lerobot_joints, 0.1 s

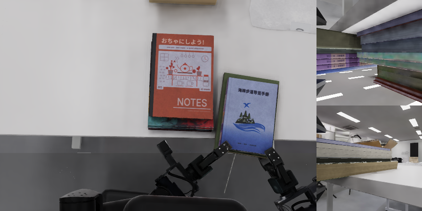R joints 12 -39 38 -63 -114 9 61, 280 -267 29, 83 55 0, 0 -1 -100, 80. L joints -11 3 -82 -50 120 -22 -45, 286 -155 29, 68 -73 1, -1 0 100, 81. Camera 138 31 1152, 22 2 -98, 9 -100 0
{"right_j1.pos": 12.1, "right_j2.pos": -39.4, "right_j3.pos": 37.8, "right_j4.pos": -62.7, "right_j5.pos": -113.7, "right_j6.pos": 8.9, "right_j7.pos": 61.1, "right_grip.pos": 75, "left_j1.pos": -11.3, "left_j2.pos": 3.5, "left_j3.pos": -82.5, "left_j4.pos": -50.4, "left_j5.pos": 120.4, "left_j6.pos": -21.6, "left_j7.pos": -44.5, "left_grip.pos": 76}

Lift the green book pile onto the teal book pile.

{"right_j1.pos": 12.2, "right_j2.pos": -39.3, "right_j3.pos": 37.5, "right_j4.pos": -62.7, "right_j5.pos": -113.4, "right_j6.pos": 9.1, "right_j7.pos": 61.1, "right_grip.pos": 75, "left_j1.pos": -11.3, "left_j2.pos": 3.5, "left_j3.pos": -82.5, "left_j4.pos": -50.4, "left_j5.pos": 120.4, "left_j6.pos": -21.6, "left_j7.pos": -44.5, "left_grip.pos": 76}
